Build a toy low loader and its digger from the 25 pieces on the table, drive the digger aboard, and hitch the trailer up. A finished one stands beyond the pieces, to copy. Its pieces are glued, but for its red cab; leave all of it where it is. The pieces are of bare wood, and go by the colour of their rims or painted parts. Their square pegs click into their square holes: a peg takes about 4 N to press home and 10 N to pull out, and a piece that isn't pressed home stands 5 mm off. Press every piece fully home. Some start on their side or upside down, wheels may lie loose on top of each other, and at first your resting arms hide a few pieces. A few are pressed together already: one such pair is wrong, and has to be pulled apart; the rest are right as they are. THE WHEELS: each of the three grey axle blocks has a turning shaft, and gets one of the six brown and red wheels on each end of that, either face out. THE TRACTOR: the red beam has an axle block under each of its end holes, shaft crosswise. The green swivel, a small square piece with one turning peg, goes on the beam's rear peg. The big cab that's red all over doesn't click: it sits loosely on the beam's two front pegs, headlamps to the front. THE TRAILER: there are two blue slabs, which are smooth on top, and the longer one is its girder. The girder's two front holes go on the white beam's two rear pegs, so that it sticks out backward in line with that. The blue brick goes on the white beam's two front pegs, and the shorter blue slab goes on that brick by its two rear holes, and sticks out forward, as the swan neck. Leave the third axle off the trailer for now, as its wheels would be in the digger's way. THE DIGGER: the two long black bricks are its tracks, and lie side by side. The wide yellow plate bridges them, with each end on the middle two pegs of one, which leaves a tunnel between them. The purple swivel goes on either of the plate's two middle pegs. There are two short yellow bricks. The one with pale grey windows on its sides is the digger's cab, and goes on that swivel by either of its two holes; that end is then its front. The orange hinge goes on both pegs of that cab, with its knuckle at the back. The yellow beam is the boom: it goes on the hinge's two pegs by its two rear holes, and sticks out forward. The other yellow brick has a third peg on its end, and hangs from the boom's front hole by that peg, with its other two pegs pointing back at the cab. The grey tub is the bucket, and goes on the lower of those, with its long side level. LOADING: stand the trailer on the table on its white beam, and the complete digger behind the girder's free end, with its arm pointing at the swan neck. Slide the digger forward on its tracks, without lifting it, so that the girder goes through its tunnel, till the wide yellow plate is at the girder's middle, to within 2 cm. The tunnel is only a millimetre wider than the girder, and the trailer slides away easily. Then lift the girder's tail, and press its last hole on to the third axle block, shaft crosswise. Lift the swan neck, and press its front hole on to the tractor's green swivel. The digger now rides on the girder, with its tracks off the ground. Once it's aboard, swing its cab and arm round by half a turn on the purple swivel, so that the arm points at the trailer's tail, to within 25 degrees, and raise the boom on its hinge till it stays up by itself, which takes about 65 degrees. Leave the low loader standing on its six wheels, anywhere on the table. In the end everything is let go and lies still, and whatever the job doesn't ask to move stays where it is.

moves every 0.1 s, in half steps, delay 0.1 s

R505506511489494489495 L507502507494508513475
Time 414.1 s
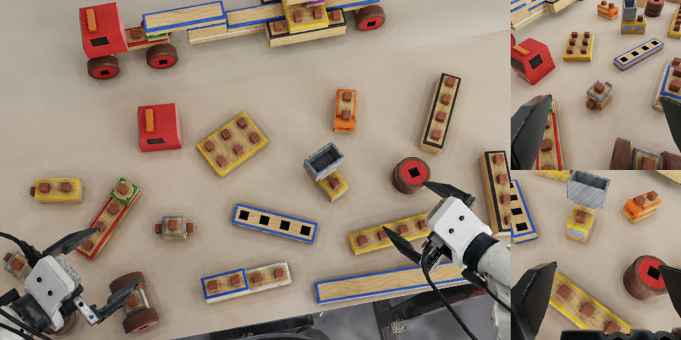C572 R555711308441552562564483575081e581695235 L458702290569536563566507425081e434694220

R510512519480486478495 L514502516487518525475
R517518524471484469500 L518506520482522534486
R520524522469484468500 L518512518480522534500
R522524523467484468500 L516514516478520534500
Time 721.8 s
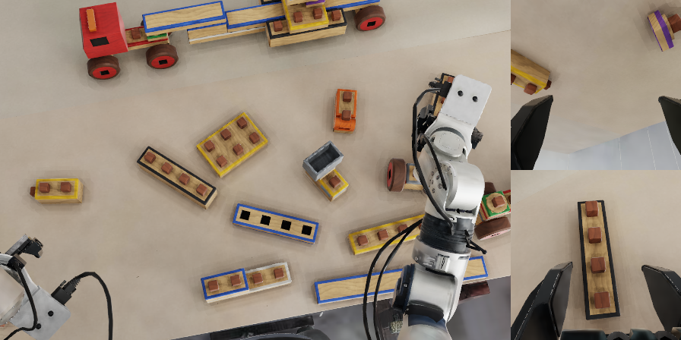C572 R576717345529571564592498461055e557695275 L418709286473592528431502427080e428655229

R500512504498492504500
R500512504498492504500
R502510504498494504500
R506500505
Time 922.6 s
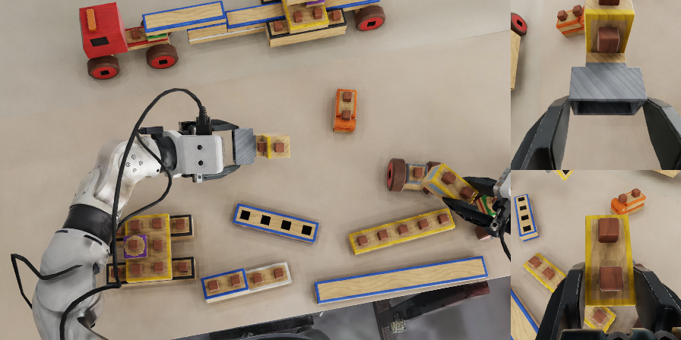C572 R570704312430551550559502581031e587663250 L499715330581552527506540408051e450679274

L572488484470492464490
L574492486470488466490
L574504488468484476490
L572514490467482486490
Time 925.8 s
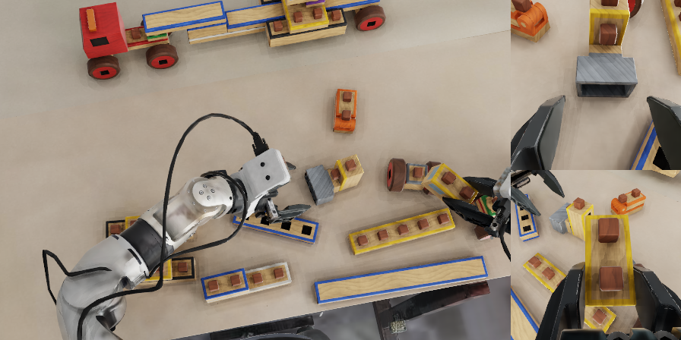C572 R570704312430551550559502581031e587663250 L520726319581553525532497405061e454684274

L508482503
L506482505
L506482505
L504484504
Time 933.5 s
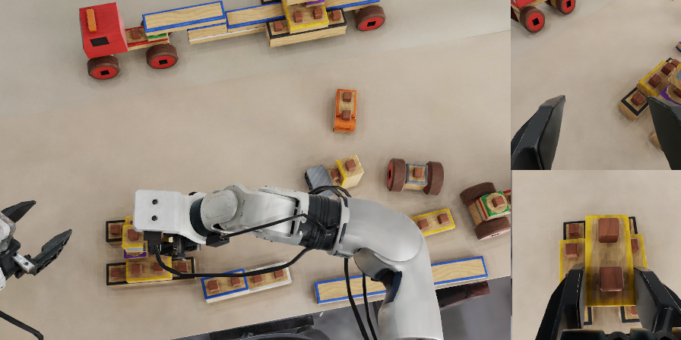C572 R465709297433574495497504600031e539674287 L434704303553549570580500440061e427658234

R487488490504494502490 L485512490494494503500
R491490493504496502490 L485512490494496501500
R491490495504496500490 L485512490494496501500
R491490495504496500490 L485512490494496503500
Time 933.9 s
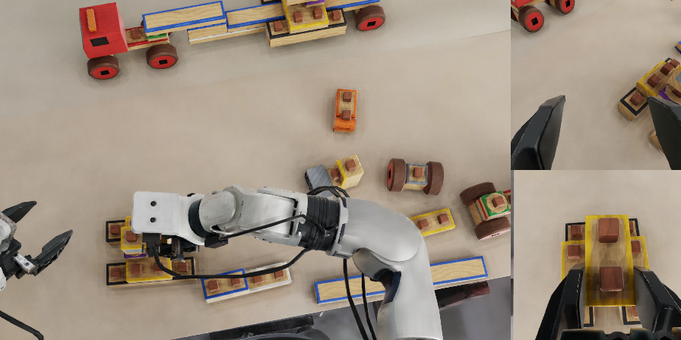C572 R465709297433574494496504600031e539674287 L434704303553549570580500440061e427658234

R493490495504496502490 L485512490496494504500
R494492497 L485512492496494504500
R492492497 L487512490496496502500
R493492495 L485512490494496501500
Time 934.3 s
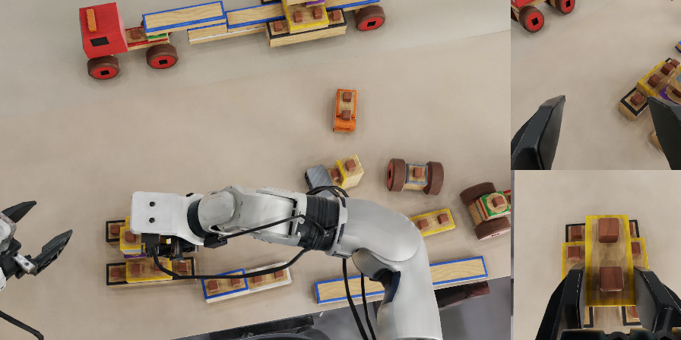C572 R465709297432573495496504600031e539674287 L434704303553549570580500440061e427658234

R494492495 L485512490494496501500
R494492495 L483512492494494503500
R494492495 L485512492494494503500
R494492495 L485512492496496504500
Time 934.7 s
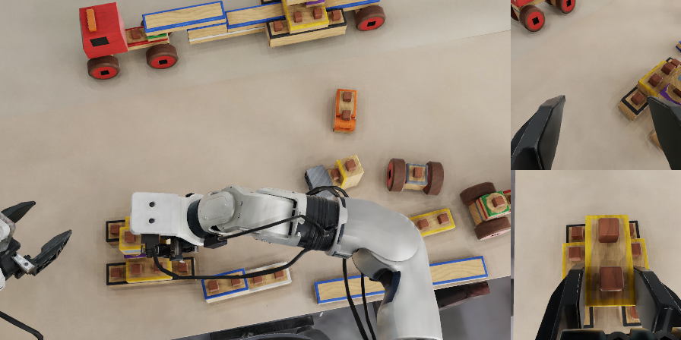C572 R465709297432573494496504600031e539674287 L434704303553549570580499440061e427658234

R494494497 L487510490496496502500
R494494497 L487510490496496502500
R494492497 L485512490494496503500
R494494497 L485512490494496503500
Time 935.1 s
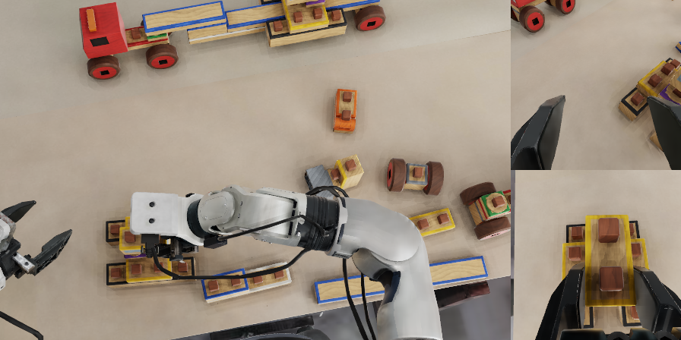C572 R465709297432573494496504600031e539674287 L434704303553549570580500440061e427658234

R492492497506494501490 L485512490494496503500
R488492497508492503490 L485512490496494504500
R490494499508492503490 L485512490496494504500
R490492497506494503490 L489510493
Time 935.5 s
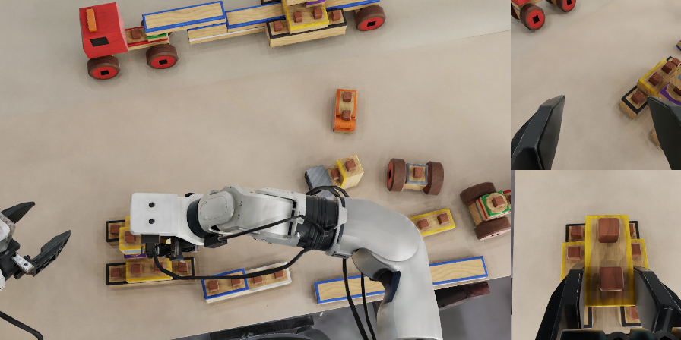C572 R464709297432573494494502600031e539674287 L434704303552550570580499440061e427658234

R491492495504496500490 L491508493
R492492497 L491508493
R492492497 L491508493
R493492495 L491508493
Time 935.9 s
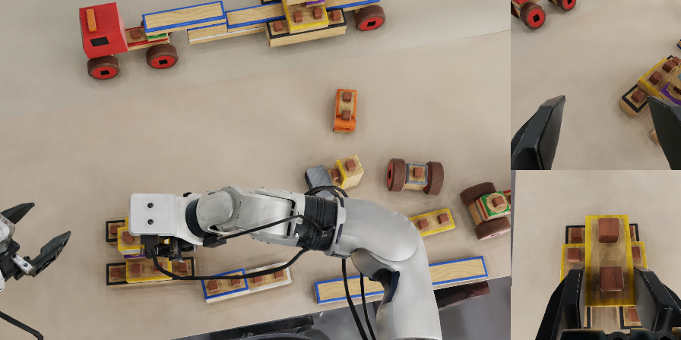C572 R464709297432573494493502600031e538674287 L434705303552550570580500440061e427658234

R493492495 L491508493
R493492495 L493506495
R493492495 L494506497
R493492495504496502490 L494504497
R493492495 L494506497
R493492495 L494506495
R493492495 L494506495
R493492495 L494506495
R494492495 L494504495
R493492495 L494504495
R493492495 L494504497
R494492495 L494506497
R494492495 L494504497
R493494495 L494504497
R493494495504496502490 L494504495
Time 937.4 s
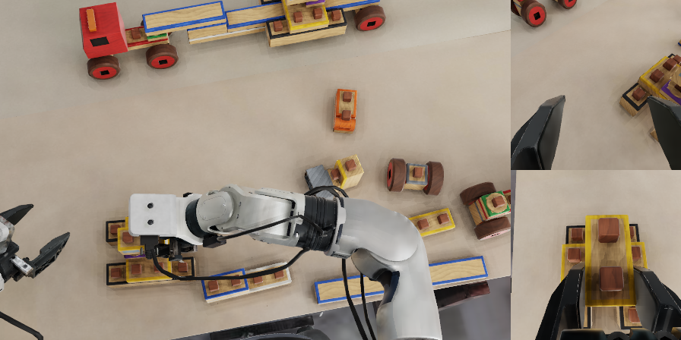C572 R464709297432573494493501600031e539674287 L433705302551550570581500441061e427658233

R493496495506496503490 L494506497
R493496495506496503490 L494506497
R493496495 L494506497
R493496495 L494506495
R493496495 L494504495
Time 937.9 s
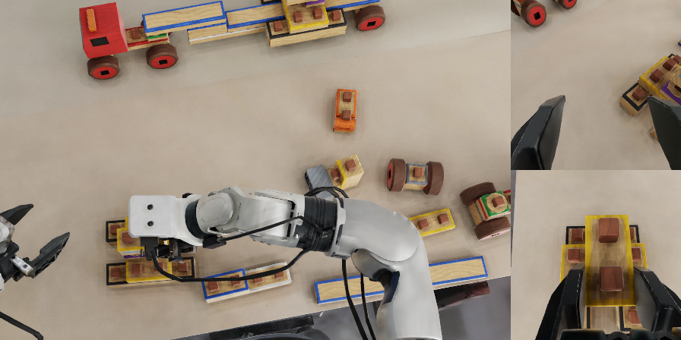C572 R464709297432573495493500600031e539674287 L433705302551550570581499441061e427658233

R493494495 L494504497
R493494495 L494504497
R493494495 L494504497
R493494493 L496504498
R493494493 L496502498
R493494495 L496502498
R493494493 L496502498
R493494493 L496502498
R493494493 L496502498
R493494493 L496502498
R493494493 L496502498
R494494495 L496502498
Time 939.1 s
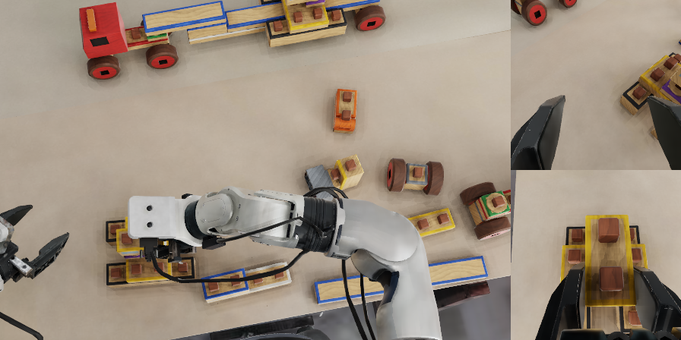C572 R463709296432573494492500600031e538674287 L433705302551551570581499441061e427658233

R496496500
R498496500
R498496500
R498496500
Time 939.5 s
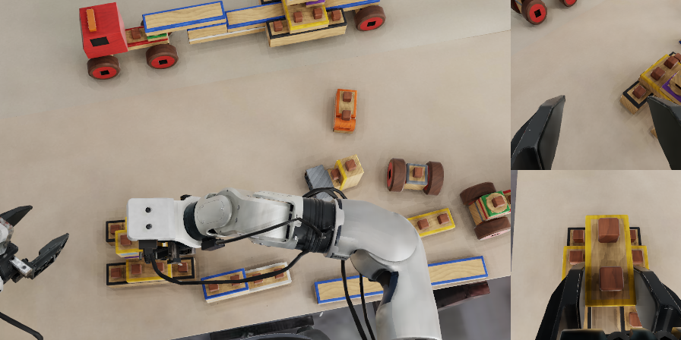C572 R463709296431573495491499600031e538674287 L432705302551551570581499442061e427658233

R498496502
R498496502
R498496502
R498496502
R498496502
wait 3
R502500500
R502502502
R504504502
R506506505
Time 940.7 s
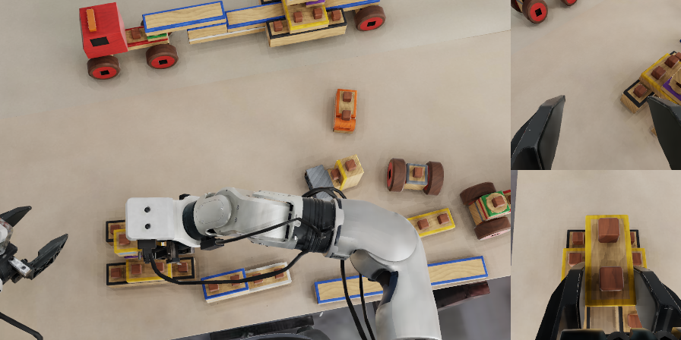C572 R463708296431572495491498600031e538674287 L432705302551551570581499442061e427658233

R506506503
R506508503
R506508503
R506508503
R506508503
R506508501
R506508501
R506508501
R506508501
R506508501
